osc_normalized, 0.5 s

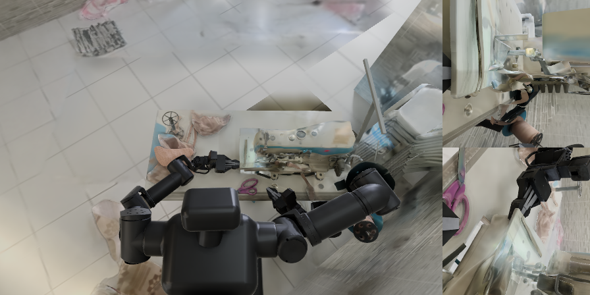R 217 -242 140, 67 52 -53, 61 -79 -1, 0. L 360 -109 89, 2 -99 -17, -100 -1 -1, 0. Camera -26 -41 1274, 37 2 -93, 1 -100 -2

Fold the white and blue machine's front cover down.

[0.000, 0.000, 0.000, 0.000, 0.000, 0.000, 1.00, -0.180, -0.009, -0.004, -0.007, -0.007, 0.009, 1.00]
